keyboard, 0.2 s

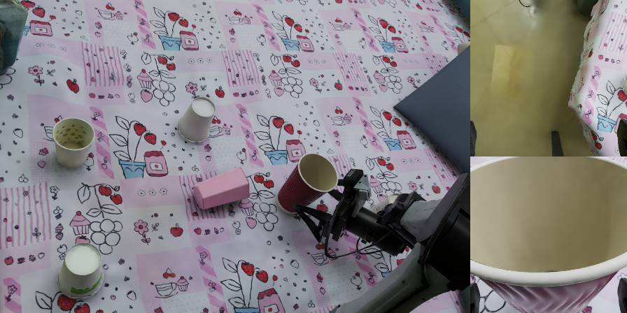R 441 780 484, -74 34 58, 63 5 78, 97. L -169 525 122, -26 89 39, 83 0 56, 98. Camera 846, 27 79 55, 94 -33 0

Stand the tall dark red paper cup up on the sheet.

R> a3 f1 w3
